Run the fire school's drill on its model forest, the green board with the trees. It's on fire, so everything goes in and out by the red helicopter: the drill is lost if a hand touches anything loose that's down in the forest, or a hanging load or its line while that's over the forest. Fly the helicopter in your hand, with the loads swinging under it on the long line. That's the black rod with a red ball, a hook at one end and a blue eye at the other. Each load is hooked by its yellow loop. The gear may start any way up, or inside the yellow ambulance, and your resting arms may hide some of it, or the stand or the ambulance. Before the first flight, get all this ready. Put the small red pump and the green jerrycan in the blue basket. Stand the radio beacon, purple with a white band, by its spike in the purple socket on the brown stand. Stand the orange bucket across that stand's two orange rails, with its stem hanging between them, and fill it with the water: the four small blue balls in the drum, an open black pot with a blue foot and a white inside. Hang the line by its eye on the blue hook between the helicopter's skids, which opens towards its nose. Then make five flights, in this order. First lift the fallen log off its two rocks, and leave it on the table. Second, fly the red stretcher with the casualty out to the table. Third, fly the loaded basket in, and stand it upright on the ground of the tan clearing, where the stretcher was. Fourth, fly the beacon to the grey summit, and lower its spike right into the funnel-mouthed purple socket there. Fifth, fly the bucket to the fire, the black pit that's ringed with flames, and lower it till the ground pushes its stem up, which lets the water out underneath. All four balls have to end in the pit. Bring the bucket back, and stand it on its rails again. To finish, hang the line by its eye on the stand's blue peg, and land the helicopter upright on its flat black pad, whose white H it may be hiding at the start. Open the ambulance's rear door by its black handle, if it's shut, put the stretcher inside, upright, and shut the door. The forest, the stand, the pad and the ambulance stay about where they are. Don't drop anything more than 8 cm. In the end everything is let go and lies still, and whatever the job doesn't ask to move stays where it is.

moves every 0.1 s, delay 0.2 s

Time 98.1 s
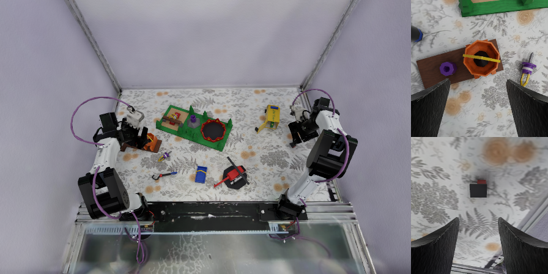C560 R616728373490596525594501534056 L424714372530570564590502456076

L486466521506466504500
L483470529508465504500
L482472534509465505500
L480476537510464505495
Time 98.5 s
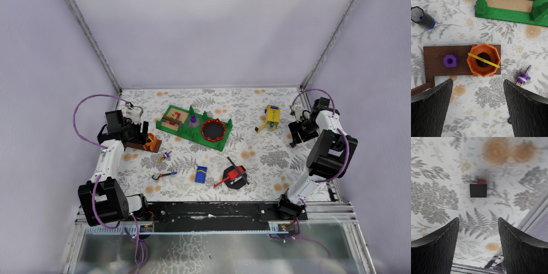C560 R616728373490596525594501534056 L424710374512572569598503480070

L479479538510464505495
L479478539511464505494
L479475540512464505500
L480474540513464505500
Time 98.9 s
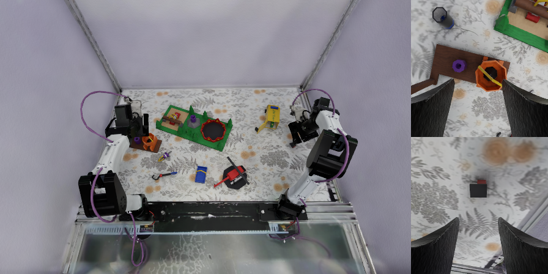C560 R616728373490596525594501534056 L422711382490571569600507507065

L480474539513464505500
L481477535513464505500
L481479533513464505500
L483485527512464506495
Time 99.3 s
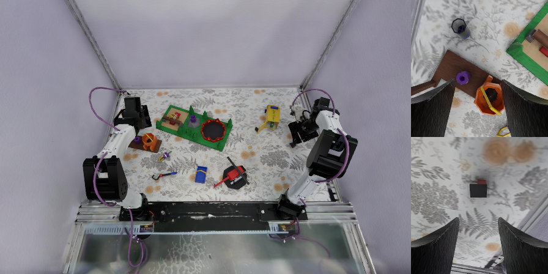C560 R616728373490596525594501534056 L419711392469568566593509535063

L484490523511464506495
L485497517510464506500
L485501512509464506500
L485504509509464507500
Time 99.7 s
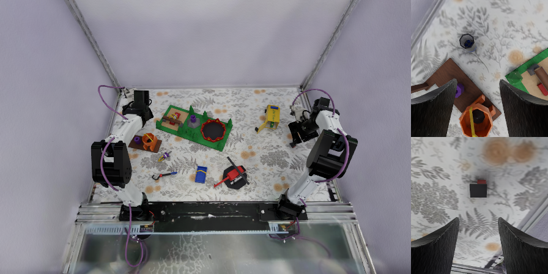C560 R616728373490596525594501534056 L417713401450564558580508560059

L486505508509464507500
L487505508509464508500
L487505506508464508500
L487505504507465509500
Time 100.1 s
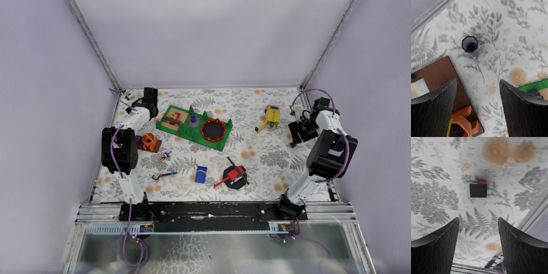C560 R616728373490596525594501534056 L416720405436562545562507578059

L487505501506466510500
L486504498505469510500
L486502495504473511500
L487497492503478511500
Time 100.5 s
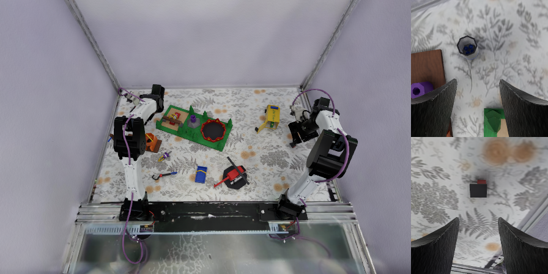C560 R616728373490596525594501534056 L414729411424560524531503595059

L486491491502484511500
L485488492501488511500
L485486493500492511500
L485486496500494511500
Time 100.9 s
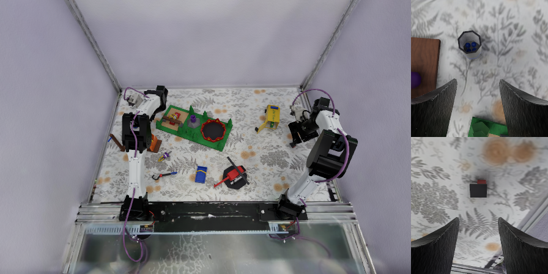C560 R616728373490596525594501534056 L413734411420559511514501599059

L485486496500495511500
L483486497500496511500
L481485498500498511500
L482484498500499510500
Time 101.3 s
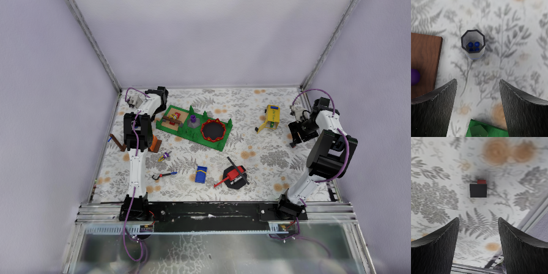C560 R616728373490596525594501534056 L412735411419559508510500600059

L484484498499499510500
L486484497499500510500
L489484497499500510500
L489484497499500510500
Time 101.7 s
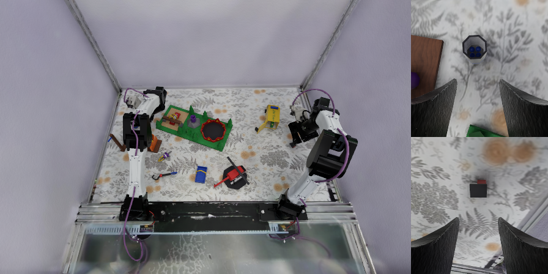C560 R616728373490596525594501534056 L410735410419559506508500600059

L489484497498500510500
L489484497498500510500
L489484497498500510500
L489484497499500510500
L489484498499500510500
L490484498499500510500
L491485498499500509500
L491485498499500509500
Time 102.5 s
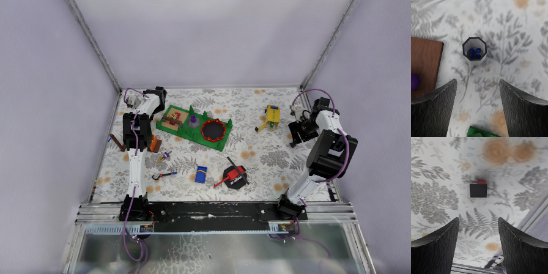C560 R616728373490596525594501534056 L410735411418557507508500600059

L492486498499500508500
L492486498499500508500
L492486499499500508500
L492486499499500508500
L492486499499500508500
L492486499499500508500
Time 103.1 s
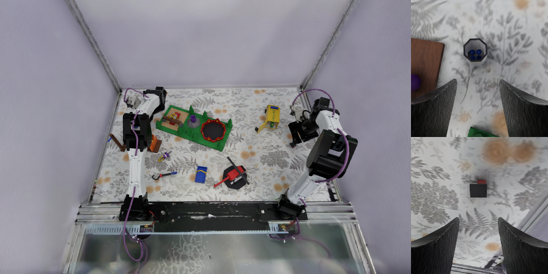C560 R616728373490596525594501534056 L410735410418557506508500600059

L492486499499500508500
L493488499500500507500
L494490499500500506500
L494491499500500506500
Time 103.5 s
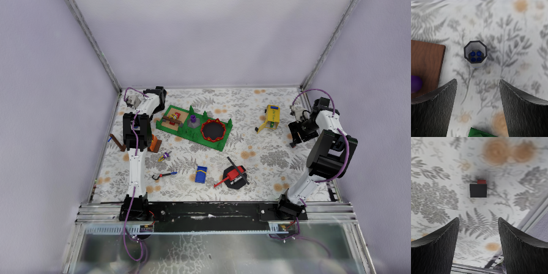C560 R616728373490596525594501534056 L409734410417556506508501600059

L494491499500500506500
L494491499500500506500
L494491499500500506500
L494491499500500506500
L495492499500500505500
L497494499500500504500
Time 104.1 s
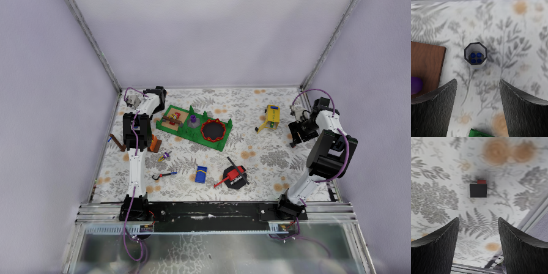C560 R616728373490596525594501534056 L408733410416554506508501600059

L498496499
L500497500
L500498500
L501498500
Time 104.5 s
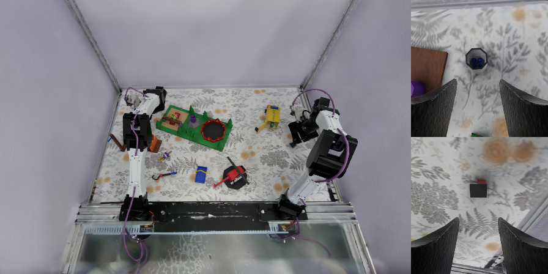C560 R616728373490596525594501534056 L407732410414551506508501600059

L501498500
L501498500
hold
hold
L501498500
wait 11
L499502501
L497504501
L492511500500498500500
L488518500
L488518499
L484522499499497500500
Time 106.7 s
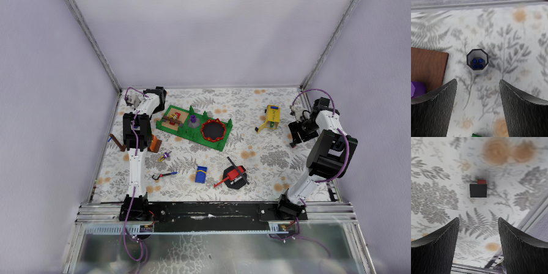C560 R616728373490596525594501534056 L407732410414551506508501600059

L483524497498498500500
L484525497497498500500
L485525496497499500500
L486522497497500500500
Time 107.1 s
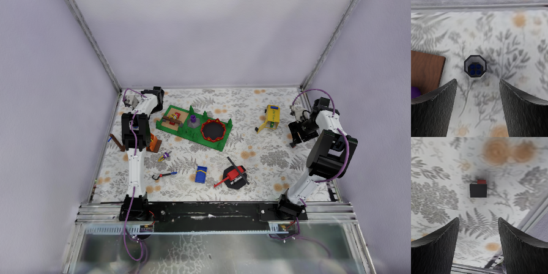C560 R616728373490596525594501534056 L404734411414551505505499600059

L487521496496501500500
L487519497496501500500
L489515498
L490514498
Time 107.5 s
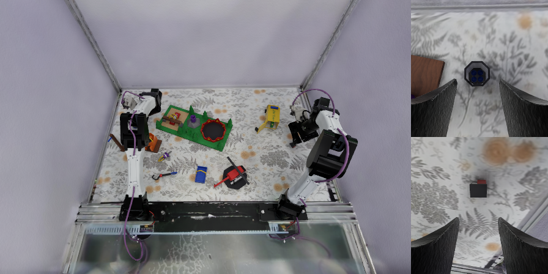C560 R616728373490596525594501534056 L401737410414551504505500600059

L490515497
L491514496
L492513496
L494512496
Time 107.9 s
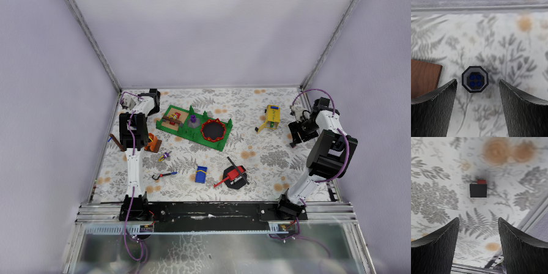C560 R616728373490596525594501534056 L400738411414551505505499600059

L495512495
L495512495
L495512495
L495511495
L495511495
L495511495
L495510496
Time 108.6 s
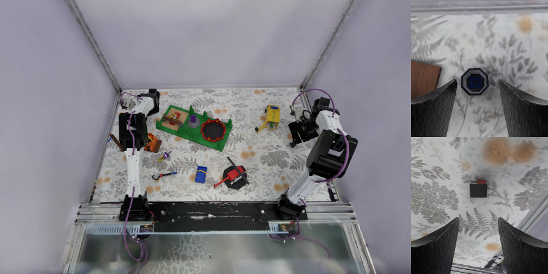C560 R616728373490596525594501534056 L399738411414551505505500600059

L497507498
L499505499
L500504499
L501505499
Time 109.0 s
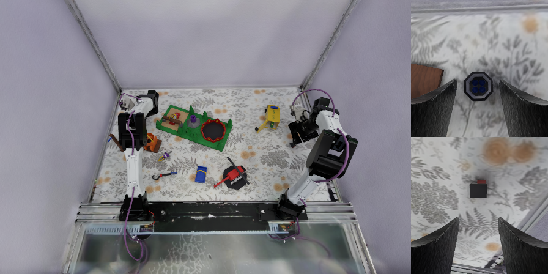C560 R616728373490596525594501534056 L398740410414551504505501600059

L501504499
L501504500
L501504499
L501504499
L501504499
L501504499
L501504499
L501503499
L501503500
L501503500
L501503500
L501503500500500500460
L500503500500500500460
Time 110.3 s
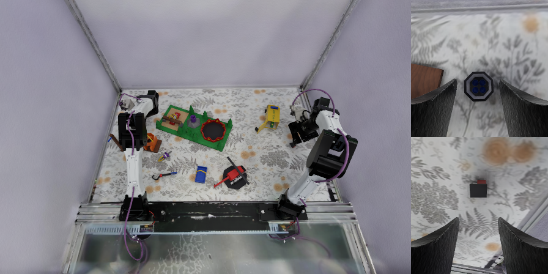C560 R616728373490596525594501534056 L398740410414551504505501600059

L501503500500500500460
L501503500500500499468
L501502500500500499469
L501502500500500499469
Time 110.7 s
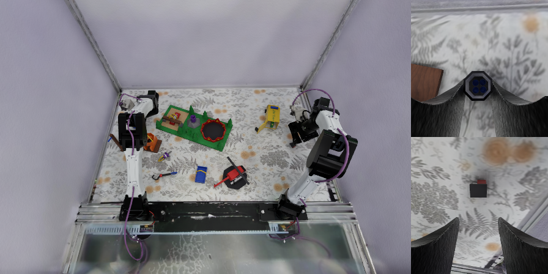C560 R616728373490596525594501534056 L398740410414551504505501600032

L501502500
L501502500
L501502500
L501502500
L501502500
L501502500
L501502500
L501502500
L501502500
L501502500
L501502500
L501502500
hold
L501502500
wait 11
L500498500
L500495500
L501487500
L501478500
L501469498498503500490
L502461498497505500490
L502456496493511501490
L503451494491515502490
L503447493490520504490
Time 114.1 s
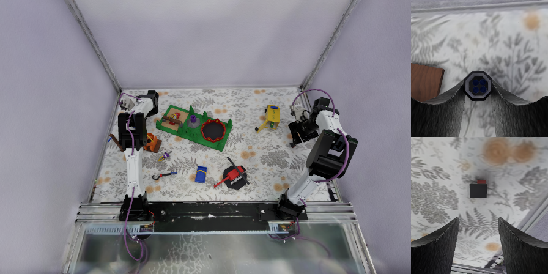C560 R616728373490596525594501534056 L398740409415553504508506599032

L504445497492522505490
L504447501492524505490
L505449503492525505490
L504451503492525505490
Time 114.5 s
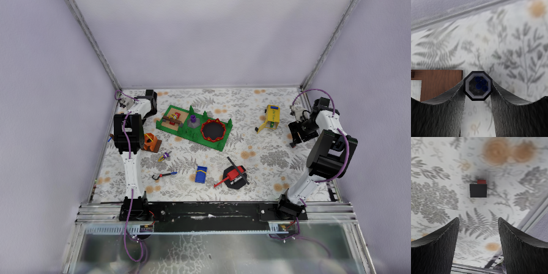C560 R616728373490596525594501534056 L399735404417555509524520595032

L505452502491525505490
L506452502492525505490
L507451502492526505490
L507452501492526505490
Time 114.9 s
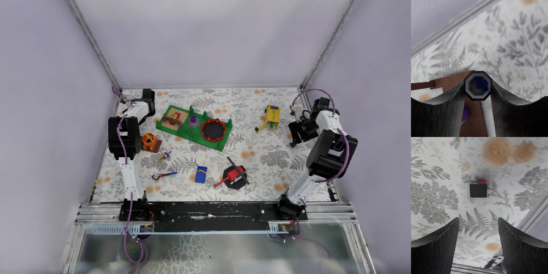C560 R616728373490596525594501534056 L400729401421558521547534581032

L508453501492525505490
L508455500492525505490
L509458498492525505490
L509462495492525504490
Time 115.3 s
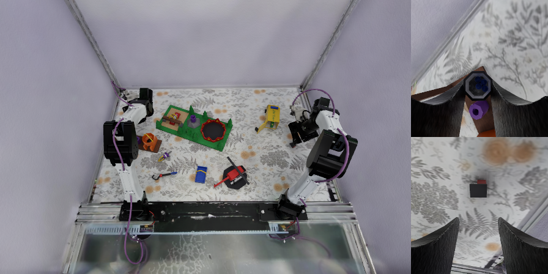C560 R616728373490596525594501534056 L402723398427562530564545563032

L510464494492525504490
L511467493492525504490
L511470492493525504490
L512472492493525504490
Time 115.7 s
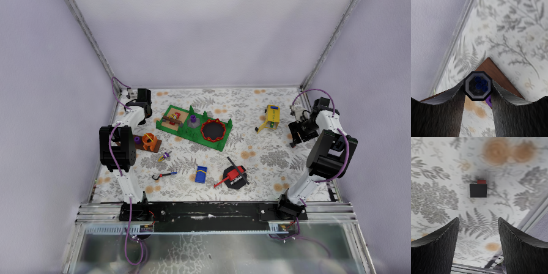C560 R616728373490596525594501534056 L404720394435567536576552539032

L512473492493525504490
L512473493493525503490
L512473492493525503490
L512474490492525503490
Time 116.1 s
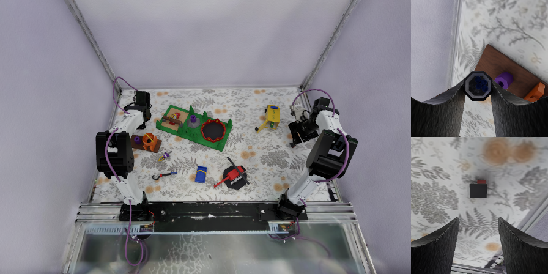C560 R616728373490596525594501534056 L407719389445573540582556513032

L512476487491525504490
L512478485490526504490
L512480484490526504490
L511480484489525504490
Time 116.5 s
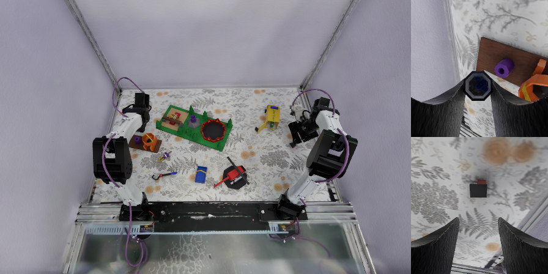C560 R616728373490596525594501534056 L409718385454578542582555487032

L512480484489525503490
L512480484489525503490
L512481482489526503490
L512482481489526503490
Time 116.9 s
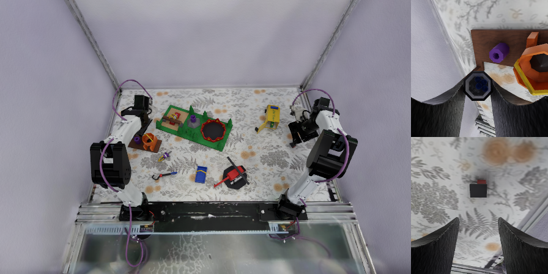C560 R616728373490596525594501534056 L412717381464584540576551461032

L512483480489526503490
L511487482490523503490
L509491484492520503490
L506491489495515503490
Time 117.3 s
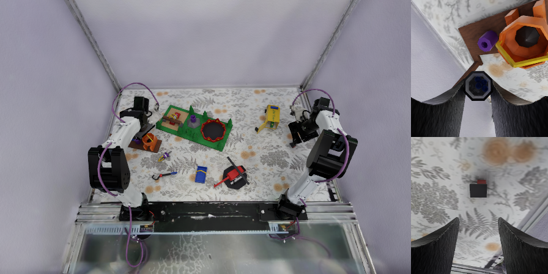C560 R616728373490596525594501534056 L415717376473589536565545438032

L504492493498510503490
L503491497501507502490
L502492498502505502490
L502492500503504502490
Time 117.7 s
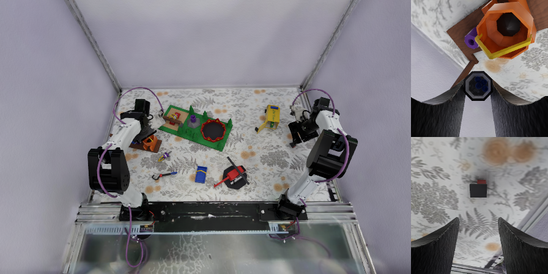C560 R616728373490596525594501534056 L416719373475592531557540428032

L502491502505503502490
L501491505506502502490
L501489506506502502490
L501486508507502502490
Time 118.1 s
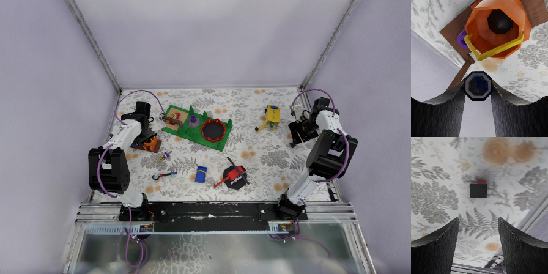C560 R616728373490596525594501534056 L416722371476593528556537426032

L501484508507502501490
L501485507507502501490
L501485507506502501490
L501484506506501502490
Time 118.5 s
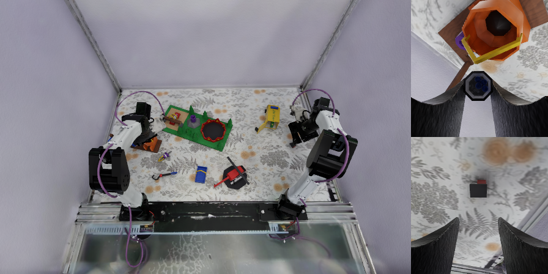C560 R616728373490596525594501534056 L416722371476593529555538426032

L501483507507501502490
L500483507507501502490
L501484507507501502490
L501484506506501502490
L501484506506501502490
L501484506506501501490
L501484506506501502490
L501484506506501502490
L501484506506501502490
L501484506506501501490
L501484506506501501490
L501484506506501502490
L500483506506501502490
L500483506506501502490
L501484506506501502490
L501484506506501502490
L501484506506501502490
L501484506506501501490
L501484506506501501490
L500484506506501501490
L500484506506501501490
L500484506506501502490
L500485506506501501490
L500485506506501501490
L500485506506501501490
L500485506506501501490
L500485506506500501490
L500487505505500501490
L500491504504500501490
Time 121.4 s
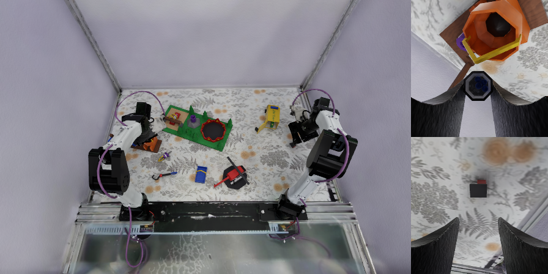C560 R616728373490596525594501534056 L417721371477592531555539426032

L500494504
L500495504
L500495503
L499495503
L499495503
L499495503
L499495503
L499495503
L499495503
L499495503
L499495502
L499496502
